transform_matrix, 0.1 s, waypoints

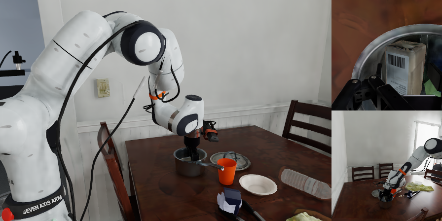R 637 -26 38, 23 18 -96, -57 -77 -29, 69. Camera -125 -592 527, 70 67 -24, 69 -73 -3
matrix: 0.788 -0.570 0.233 0.637 -0.611 -0.770 0.181 -0.026 0.076 -0.285 -0.955 0.038; gripper: 0.069

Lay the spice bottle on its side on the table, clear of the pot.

matrix: 0.784 -0.573 0.238 0.641 -0.615 -0.768 0.177 -0.025 0.081 -0.285 -0.955 0.036; gripper: 0.068
